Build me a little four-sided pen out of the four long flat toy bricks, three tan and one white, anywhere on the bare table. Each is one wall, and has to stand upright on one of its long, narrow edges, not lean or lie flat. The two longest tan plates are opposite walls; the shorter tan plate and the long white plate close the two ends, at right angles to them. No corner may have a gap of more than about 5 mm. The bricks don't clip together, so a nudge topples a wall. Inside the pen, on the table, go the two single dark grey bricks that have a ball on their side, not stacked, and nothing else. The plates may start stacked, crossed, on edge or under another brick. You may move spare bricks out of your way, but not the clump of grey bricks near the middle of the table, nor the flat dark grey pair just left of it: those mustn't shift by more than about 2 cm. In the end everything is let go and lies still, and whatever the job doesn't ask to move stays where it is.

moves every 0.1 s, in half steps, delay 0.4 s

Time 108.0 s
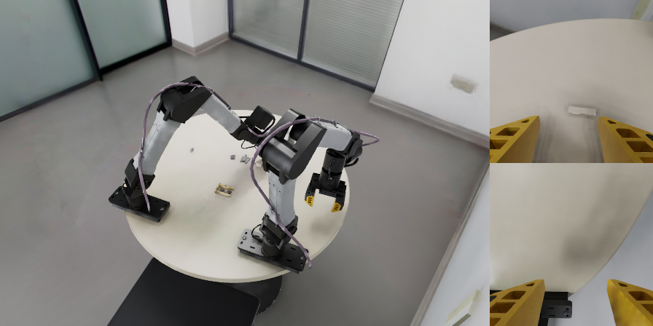C544 R560703409493598482594501467056 L542712470581557484479501402053

L520500496499512496500
L520498496499510496500
L519492497500508494500
L516486497499508493500
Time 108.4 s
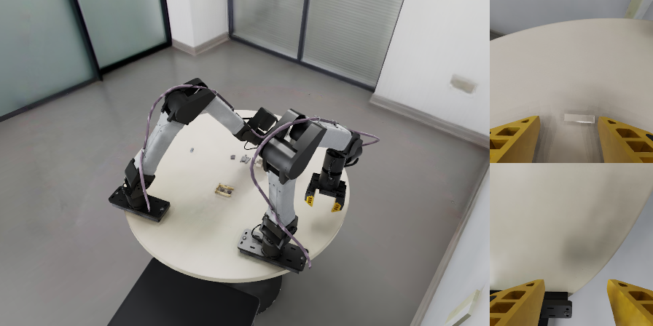C544 R560703409493598482594501467056 L544714469580556479474501403053

L514482498500506494500
L516482500502506493500
L514482501502506493500
L514482501502506493500
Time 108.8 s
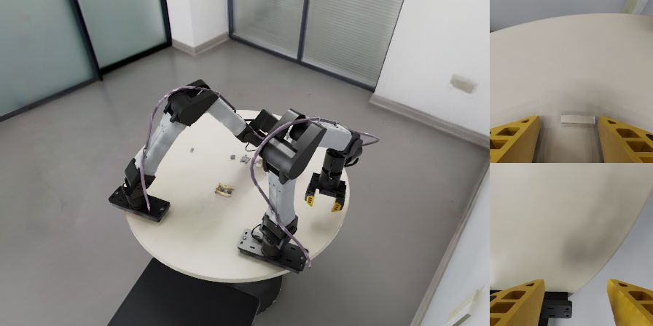C544 R560703409493598482594501467056 L545716469579556477472499404053

L511486501500504494500
L507494499
hold
hold
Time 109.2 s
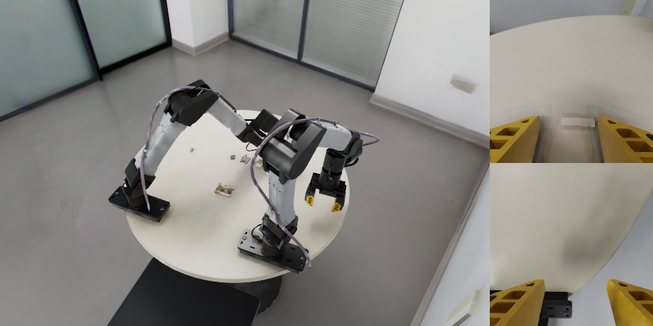C544 R560703409493598482594501467056 L546715468580555476471500404053

hold
hold
hold
L499502496500500500495
